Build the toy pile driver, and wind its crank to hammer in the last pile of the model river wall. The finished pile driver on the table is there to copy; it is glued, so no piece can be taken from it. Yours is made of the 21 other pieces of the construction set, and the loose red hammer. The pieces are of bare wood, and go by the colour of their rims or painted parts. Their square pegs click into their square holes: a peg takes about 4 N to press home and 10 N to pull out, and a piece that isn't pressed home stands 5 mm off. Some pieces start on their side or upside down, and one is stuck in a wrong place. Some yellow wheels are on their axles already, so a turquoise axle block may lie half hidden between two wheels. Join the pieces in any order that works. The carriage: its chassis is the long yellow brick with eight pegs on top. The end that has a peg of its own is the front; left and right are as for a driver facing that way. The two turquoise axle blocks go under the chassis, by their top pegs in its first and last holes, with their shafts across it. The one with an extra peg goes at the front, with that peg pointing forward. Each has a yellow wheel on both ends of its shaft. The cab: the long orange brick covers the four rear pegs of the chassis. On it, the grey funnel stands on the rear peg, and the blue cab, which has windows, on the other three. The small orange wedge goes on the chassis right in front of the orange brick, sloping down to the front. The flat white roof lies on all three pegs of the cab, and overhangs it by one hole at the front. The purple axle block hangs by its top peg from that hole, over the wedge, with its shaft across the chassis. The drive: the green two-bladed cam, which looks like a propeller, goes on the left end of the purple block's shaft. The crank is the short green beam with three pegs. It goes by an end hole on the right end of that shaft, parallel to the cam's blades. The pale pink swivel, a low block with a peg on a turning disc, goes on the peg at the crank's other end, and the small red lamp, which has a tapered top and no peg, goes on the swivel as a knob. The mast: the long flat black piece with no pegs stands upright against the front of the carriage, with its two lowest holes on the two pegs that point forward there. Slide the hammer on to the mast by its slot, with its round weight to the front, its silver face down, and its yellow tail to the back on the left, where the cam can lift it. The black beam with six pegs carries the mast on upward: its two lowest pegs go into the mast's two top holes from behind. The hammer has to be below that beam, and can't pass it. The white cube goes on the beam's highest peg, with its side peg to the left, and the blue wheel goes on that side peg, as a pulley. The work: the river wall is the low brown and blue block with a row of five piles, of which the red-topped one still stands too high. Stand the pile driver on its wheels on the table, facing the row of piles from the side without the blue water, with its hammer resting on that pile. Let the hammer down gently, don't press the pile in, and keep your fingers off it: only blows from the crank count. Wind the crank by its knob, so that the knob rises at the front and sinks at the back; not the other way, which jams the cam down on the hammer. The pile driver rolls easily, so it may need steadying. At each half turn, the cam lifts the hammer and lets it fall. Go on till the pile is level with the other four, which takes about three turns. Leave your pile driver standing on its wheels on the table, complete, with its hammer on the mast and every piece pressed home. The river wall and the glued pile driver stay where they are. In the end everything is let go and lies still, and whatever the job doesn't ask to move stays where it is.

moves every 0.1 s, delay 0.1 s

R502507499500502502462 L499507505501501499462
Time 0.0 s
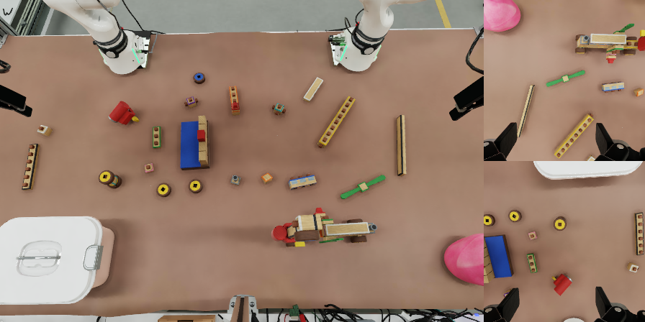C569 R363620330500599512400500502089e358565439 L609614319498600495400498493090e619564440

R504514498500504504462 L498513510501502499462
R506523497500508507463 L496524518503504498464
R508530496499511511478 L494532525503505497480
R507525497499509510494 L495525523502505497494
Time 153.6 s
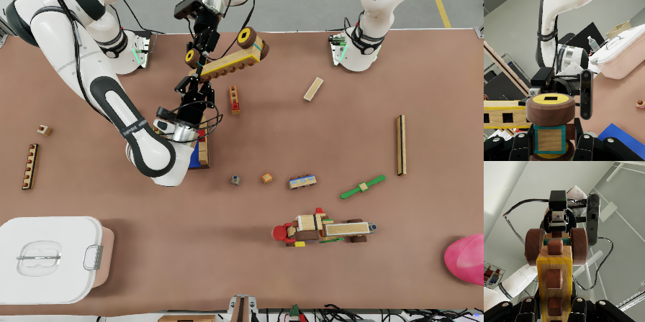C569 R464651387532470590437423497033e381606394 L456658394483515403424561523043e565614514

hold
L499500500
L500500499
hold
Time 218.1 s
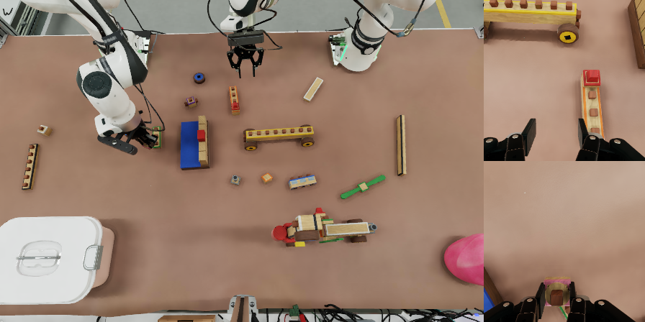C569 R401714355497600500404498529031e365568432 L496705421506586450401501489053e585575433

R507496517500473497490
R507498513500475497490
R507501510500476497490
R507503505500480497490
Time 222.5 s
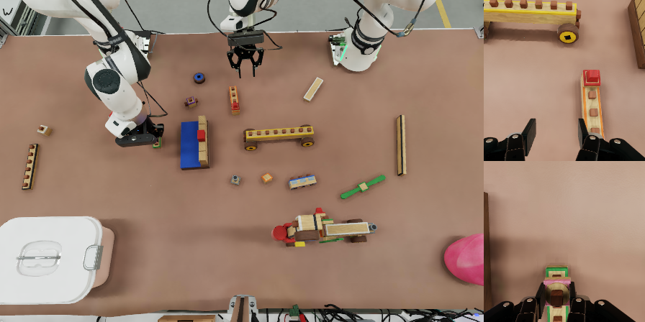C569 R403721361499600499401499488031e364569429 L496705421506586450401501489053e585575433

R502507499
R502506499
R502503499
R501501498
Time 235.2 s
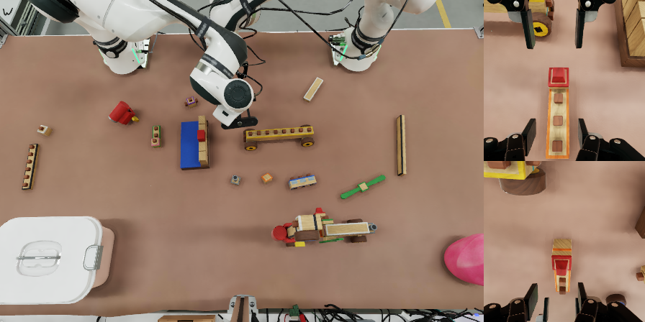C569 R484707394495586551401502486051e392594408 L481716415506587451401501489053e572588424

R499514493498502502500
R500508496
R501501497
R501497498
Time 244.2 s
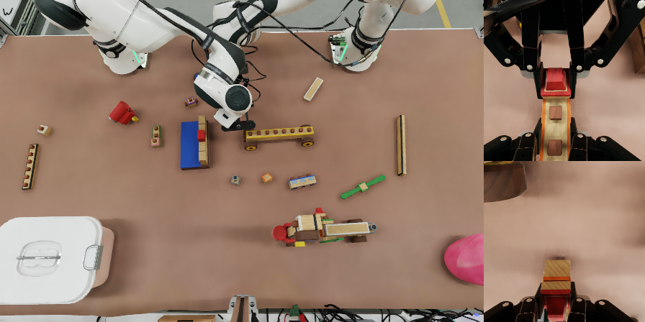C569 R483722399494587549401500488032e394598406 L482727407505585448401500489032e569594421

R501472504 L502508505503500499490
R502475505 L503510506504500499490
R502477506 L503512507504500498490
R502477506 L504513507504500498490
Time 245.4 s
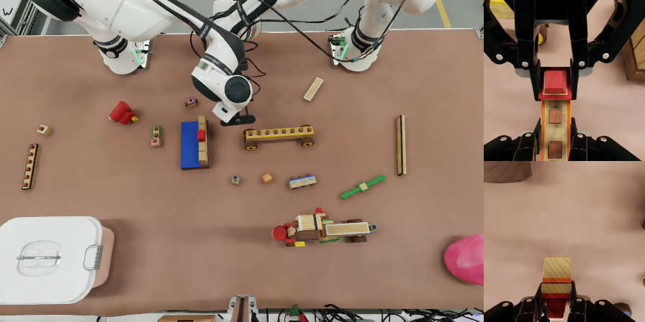C569 R482715400493587548401499487032e392593409 L482723406505584446401499490033e569591423

R503501499 L503521507506499499490
R503501498 L502521507506499499490
R502502497 L502521507506499499490
R502502497 L502521507506499499490
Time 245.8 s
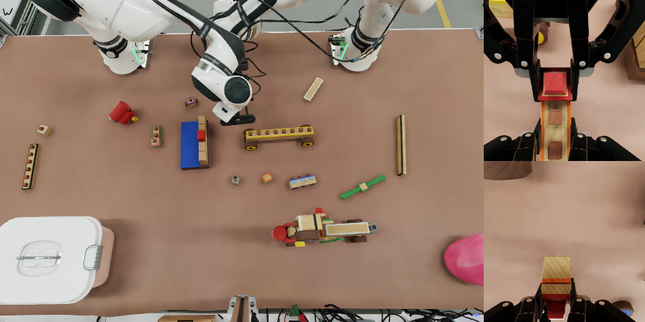C569 R483714400494587549401500488032e392593409 L482723406505584445401499490033e570591423

R502502497 L501520507506499499490
R502502497 L501520507506499499490
R502502497 L501520507506499499490
R502502497 L501520507506499499490
R502502497 L501520507507499499490
R502502497 L501520507507499499490
R500500500 L500500500500500500490
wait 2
R498502501 L498502502
R496504502 L496503502
R496504502 L496504502
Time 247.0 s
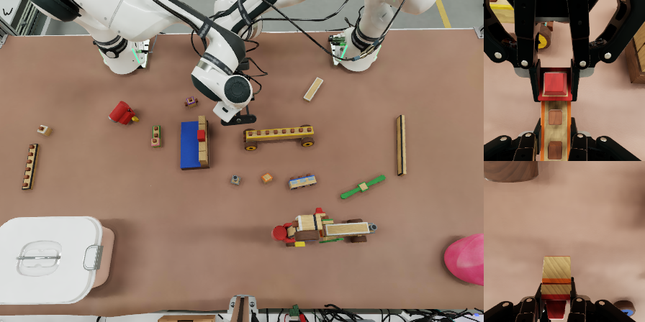C569 R484713400495587549401501488032e392593409 L483723405505583444401500490033e570591423

R496504502 L496504502
R496504502500500501522 L496504502
R496504502500500501522 L496504502
R496504501500500501522 L496503501
R497503500500500501517 L497503500
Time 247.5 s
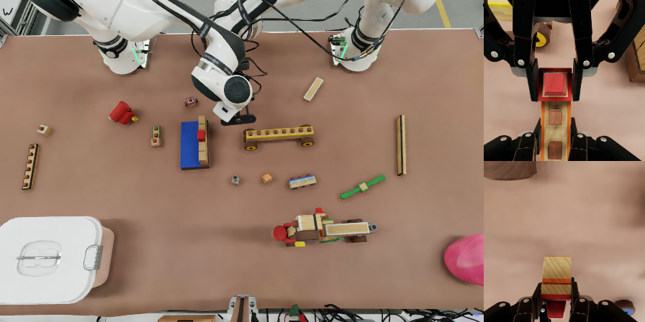C569 R484713400495587550401501488043e392593409 L483723406505583445401499489033e570591423

R498503500 L498502499
R498502500 L498501499
R499502500 L497500499
L497500499
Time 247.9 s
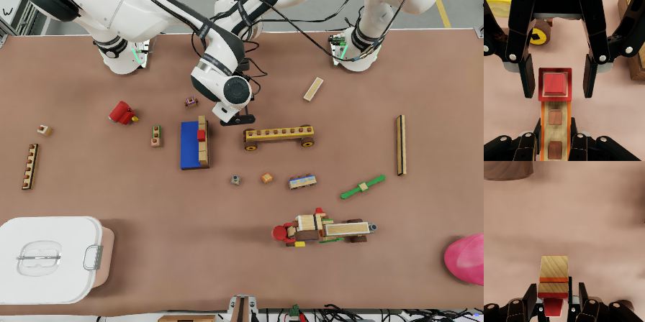C569 R483714400494587550401500488054e392593408 L483724406505584445401499489032e570591423

L497499499
L497499499
hold
hold
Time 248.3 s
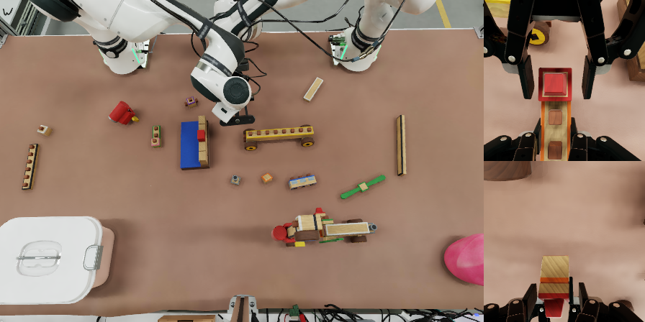C569 R483714400494587550401500488054e392593408 L482724406505584446401498489032e570591423

hold
hold
R501504500 L501502501
R501507499 L501504501
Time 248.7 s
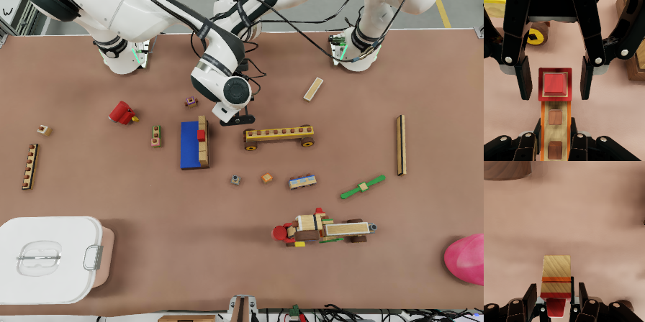C569 R483714400494587550401500488054e392593408 L482724406505584446401499490032e569592423

R501511498 L501509502499500499490
R502515497 L501513502
R503518497 L501515502498499499490
R504519496 L502517503
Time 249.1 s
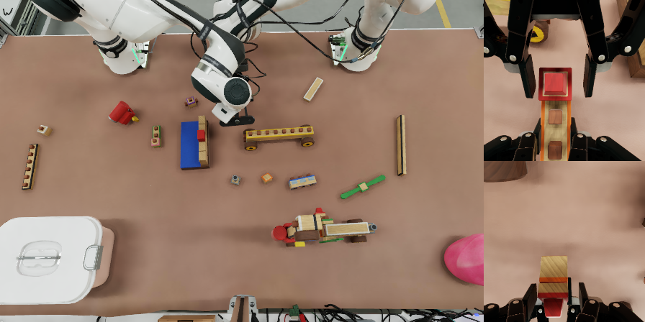C569 R482716400493587550401499488054e393594408 L482725406505584445401500490032e569592423

R506518496 L502518504
R506516495 L502520505499499499490
R507515495 L503522507
R507514494 L503522508
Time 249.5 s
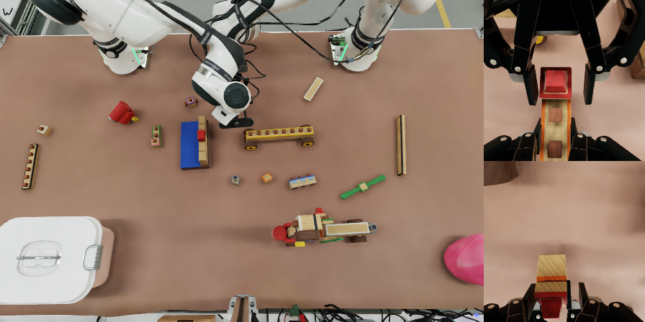C569 R481719401493586551401498489054e393595408 L482726405506582444400501490033e567594423

R507513494 L503522510
R507512493 L503520510
R507511493 L502516508503499501490
R507509493 L501512506504499502490
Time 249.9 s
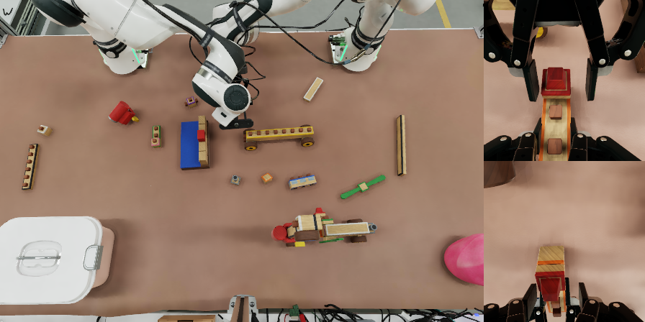C569 R481721401493586551401498490054e394596407 L483729406507582443401502490033e566595423

R507508493 L501511506506499502490
R507508493 L501512506507499502490
R507508493 L501512506507499502490
R506507494 L501512506507499502490
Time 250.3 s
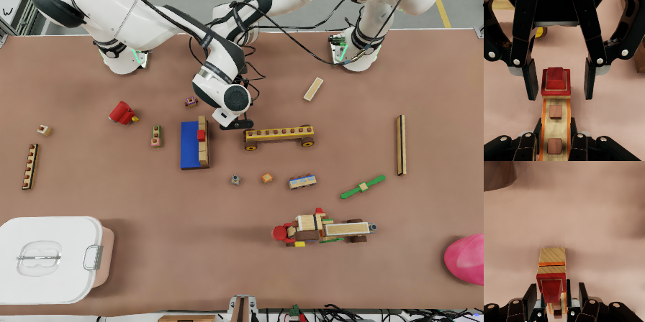C569 R482721400494586550401499489054e394597407 L482729406507583444401502490033e566596422

R504505496 L502511506507499501490
R502503498 L503511506506499501490
L503511506506499501490
L503511506506499501490
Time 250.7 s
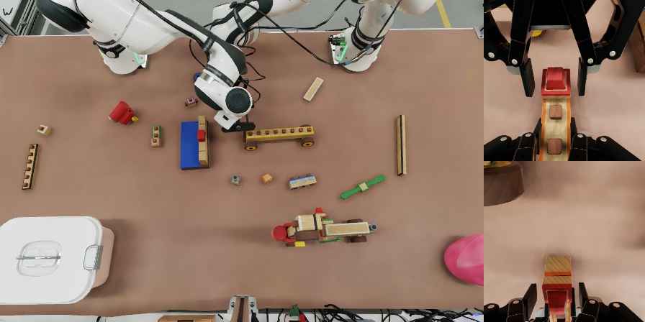C569 R483723399494587550401500488054e395599406 L482729406507583445401501490033e566596422

R500497501 L503511506506499501490
R500497502 L503511506506499501490
R499498502 L503511506506499501490
R498498501 L503511506505499501490
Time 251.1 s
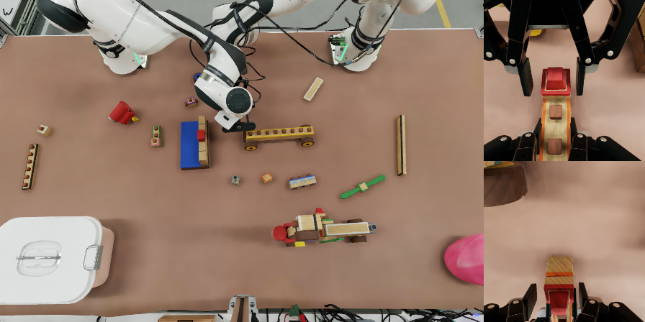C569 R484723399494587550401500488054e395599406 L482729406507583445401501490033e566596422

R498499500 L504511506505499500490
R498499500 L504511506505499500490
R498499500 L504511506505499500490
R498499500 L504511506505499500490
R496497499500501502500 L504511506505499500490
R494496497 L504511506505499500490
R494496497 L504511506504499500490
R494496498 L504511506504499500490
R495496499 L504511506504499500490
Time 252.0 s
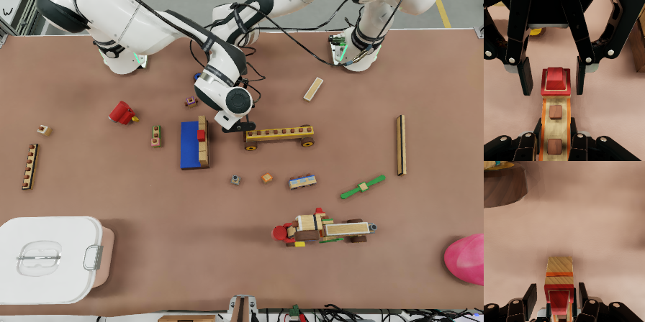C569 R483723398494587550401500488054e395599405 L482729406506584446401501490033e566596422

R495496500 L504511506504499500490
R496496500 L504511506504499500490
R496496500 L504511506504499500490
R496496500 L504511506504499500490
R497497500 L504511506504499500490
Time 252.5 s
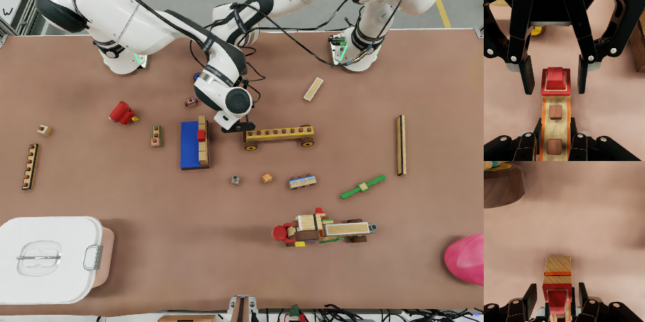C569 R483722398493587550401499489054e394599406 L482729406506584446401501490032e566596422

R498498500 L504511506504499500490
L504511506504499500490
L504511506504499500490
L504511506504499500490
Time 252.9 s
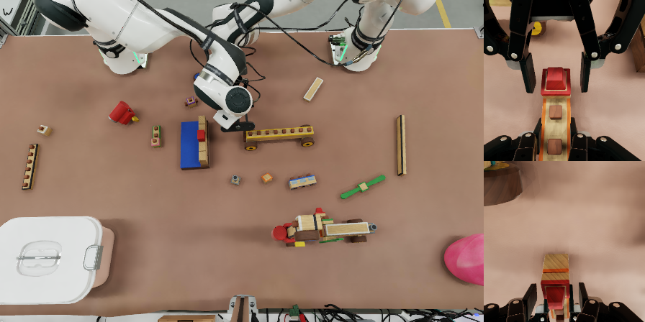C569 R482722398493587550401498489054e394598406 L482729406506584446401501490032e566596422

L504511506504499500490
L504511506504499500490
L504511506504499500490
L504511506504499500490
L504511506504499500490
R500501500500500500460 L504511506504499500490
R500501500500500500460 L504511506504499500490
R500501500500500500460 L504511506504499500490
R500501500500500500462 L504511506504499500490
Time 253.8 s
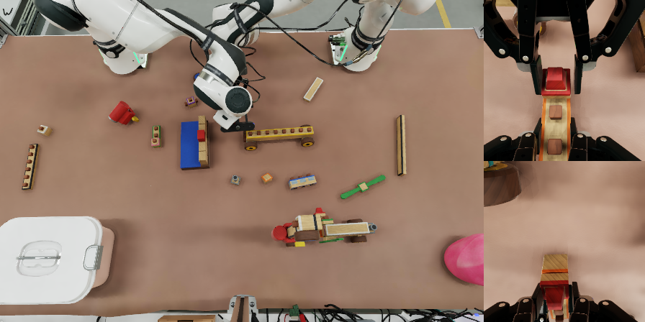C569 R482722398493587550401498489034e394598406 L482729406506584446401501490032e566596422

R499501500500500500469 L505511506504499500490
R499501500500500500469 L505511506504499500490
R499501500500500500469 L505511506504499500490
L505511506504499500490
L505511506504499500490
L505511506504499500490
L505511506504499500490
L505511506504499500490
L505511506504499500490
L505511506504499500490
L505511506504499500490
L505511506504499500490
L505511506504499500490
L505511506504499500490
L505511506504499500490
L505511506504499500490
L505511506504499500490
L505511506504499500490
L505511506504499500490
L505511506504499500490
L506515507504499500490
R499499500 L508518508505499499490
R500497500 L509520508505499499490
R501495499 L510522508505499499490
R502493499 L512527509505499498490
R503491499500500499490 L515531510506499498490
R504489498 L516534511506499497490
R505487498 L518537512506499497490
R505485498 L518537512506499497490
R505484498 L518537512506499497490
R504485498 L516534511506499497490
R504486498 L515531510506499498490
R503487499 L513528510505499498490
R503488499 L512526509505499498490
R503488499 L512526509505499498490
R502489499 L511523509505499499490
R501489499 L509520508505499499490
R501489499 L509520508505499499490
R501489499 L509520508505499499490
R501489499 L509520508505499499490
R501489499 L509520508505499499490
R501489499 L509520508505499499490
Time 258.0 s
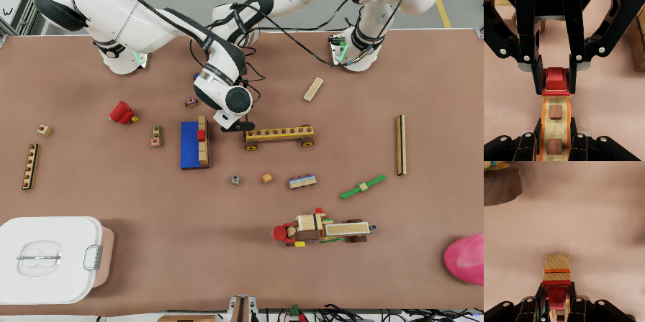C569 R482722398493587549401498489031e394598406 L482729406506584446400501490032e566596422

R502489500 L510520508505499499490
R502490500 L510520508504498499490
R503490500 L511520508504498499490
R504491500 L512521509504498499490
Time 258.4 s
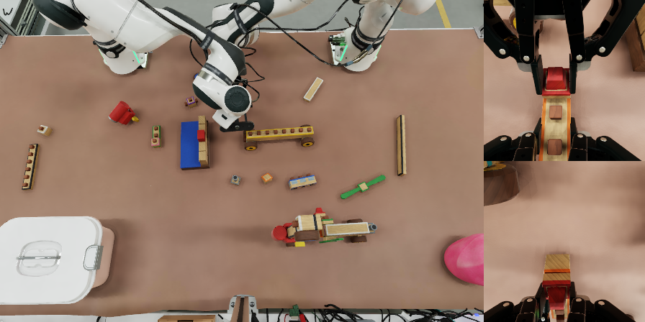C569 R482721398493587549401498489031e394597406 L481729406506584446400501491032e567596421

R505491500 L513521509504498499490
R505492500 L513522509504498498490
R505493501 L513522509504498498490
R505493501 L513522510504498498490
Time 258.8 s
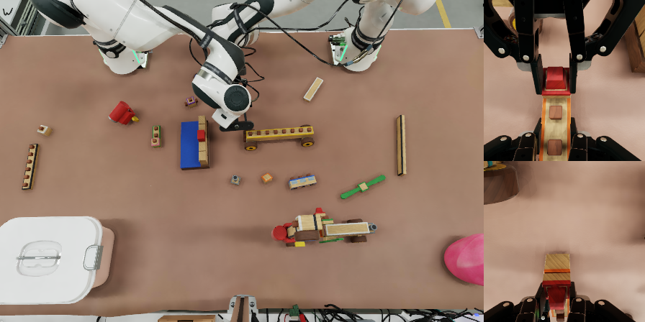C569 R481721398493587549401498489031e393597407 L481729406505584446400500491032e567596421

R505494501 L513522510504498498490
R505495501 L514523510504498498490
R503503501 L512520509504498499490
R499516503 L512520509504498499490
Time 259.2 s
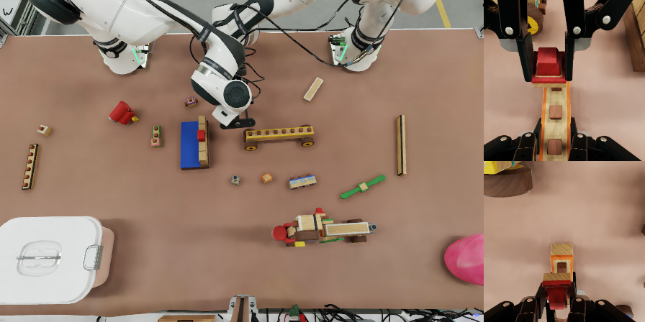C569 R483714397495587549401500489031e392595407 L481730406506584447400501490033e566596421

R498523504 L512520509504498499490
R498523504 L512520509504498499490
R501519501 L512520509504498499490
R503512498 L512520509504498499490
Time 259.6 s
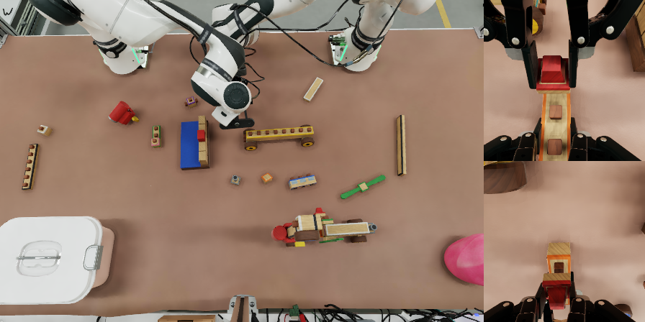C569 R482718399494586551401499489031e393596407 L481730406506584447400501490033e566596421

R504504497 L512520509504498499490
R503500496 L512520509504498499490
R503500496 L512520509504498499490
R503500496 L512520509504498499490
R500500500500500500490 L500500500500500500490
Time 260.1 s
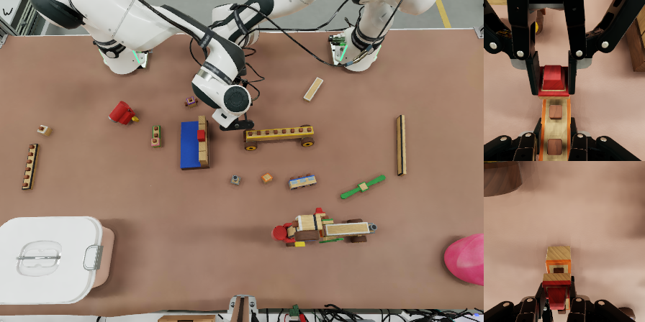C569 R482719399494586551401499489031e393597406 L481730406506584447400501490033e566596421

R500500500
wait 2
R498491498
R498483497
R497471494
